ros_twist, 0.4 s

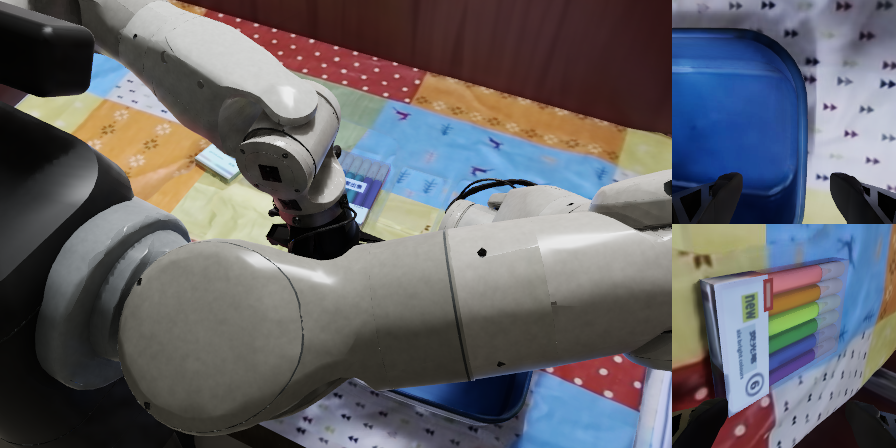R 458 -382 80, 69 -25 -68, 71 2 71, 62. L 249 -164 117, 2 -21 -98, -9 97 -21, 44. Camera -168 -356 830, 55 27 -79, 44 -90 0

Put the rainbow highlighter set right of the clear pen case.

right_twist: {linear: {x: -0.002, y: 0.001, z: 0.024}, angular: {x: 0.00, y: 0.00, z: 0.00}}
right_gripper: {position: 0.062}
left_twist: {linear: {x: 0.000, y: 0.000, z: 0.000}, angular: {x: 0.00, y: 0.00, z: 0.00}}
left_gripper: {position: 0.045}
